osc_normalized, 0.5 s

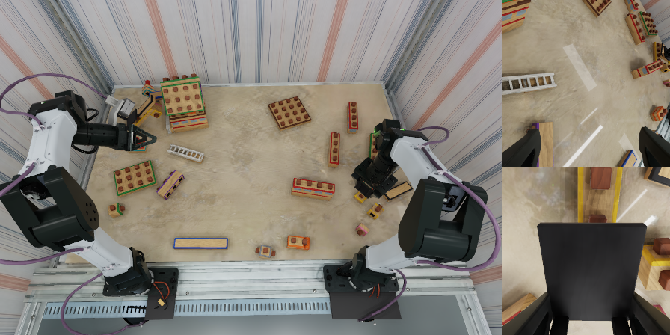R 245 -349 72, -2 1 -100, -76 -64 1, 51. L 339 279 218, 29 -76 -58, -49 -64 59, 69. Camera -113 -6 845, 49 0 -87, -2 -100 -1

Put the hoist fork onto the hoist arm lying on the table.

[-0.025, -0.005, -0.065, 0.015, 0.024, 0.000, 0.77, 0.001, -0.003, 0.003, 0.000, 0.000, 0.000, -0.53]
